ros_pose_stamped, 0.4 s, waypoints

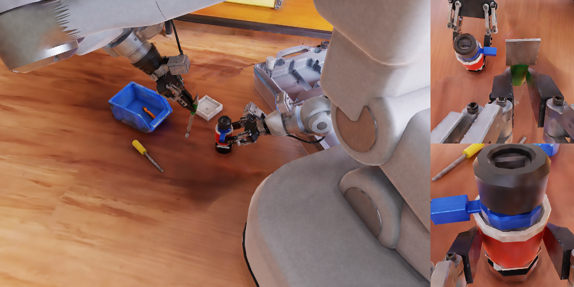R 321 165 60, 52 70 -49, 80 -59 0, 52. L 293 269 238, -32 -51 -80, -87 49 4, 14. Camera -350 484 867, 60 -26 -75, -40 -92 0
right_pose: {position: {x: 0.3206, y: 0.1648, z: 0.0596}, orientation: {x: -0.772, y: -0.388, z: -0.449, w: 0.228}}
right_gripper: {position: 0.0520}
left_pose: {position: {x: 0.2925, y: 0.2685, z: 0.2378}, orientation: {x: 0.486, y: -0.815, z: 0.142, w: 0.282}}
left_gripper: {position: 0.0140}

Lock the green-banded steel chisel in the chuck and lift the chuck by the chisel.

right_pose: {position: {x: 0.3206, y: 0.1648, z: 0.0593}, orientation: {x: -0.771, y: -0.388, z: -0.450, w: 0.229}}
right_gripper: {position: 0.0105}
left_pose: {position: {x: 0.3086, y: 0.2221, z: 0.2588}, orientation: {x: 0.460, y: -0.809, z: 0.171, w: 0.323}}
left_gripper: {position: 0.0000}
